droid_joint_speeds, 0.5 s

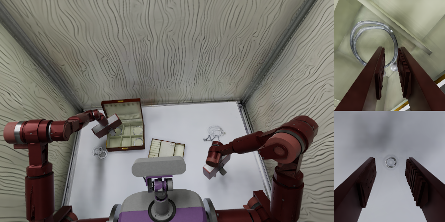R joints 83 95 -54 -124 -33 -40 26, 230 -304 76, -22 -17 -96, -60 80 0, 33. L joints 115 -92 -82 -86 -16 -32 -19, 527 314 38, 8 0 -100, -56 83 -4, 13. Camera 52 -20 1142, 48 -2 -87, -6 -100 -1

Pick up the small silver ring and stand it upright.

[0.00, 0.00, 0.00, 0.00, 0.00, 0.00, 0.00, 0.64, -0.10, -0.03, 0.00, 0.01, 0.01, -0.10, -0.03, 0.79]
